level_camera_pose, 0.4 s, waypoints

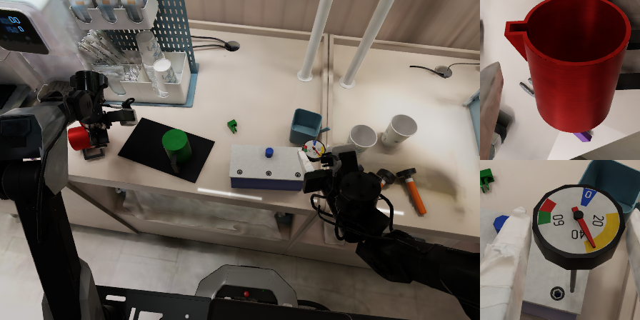R 164 542 296, -18 34 92, 98 0 19, 50. L -404 679 443, -36 87 33, 23 43 -87, 85. Camera 762, 0 89 45, 100 0 0
R541635324482534592598500519050 L399670361464587533523543413085

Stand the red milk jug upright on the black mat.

R539636323482534592598501519007 L399670361464587533523543413086
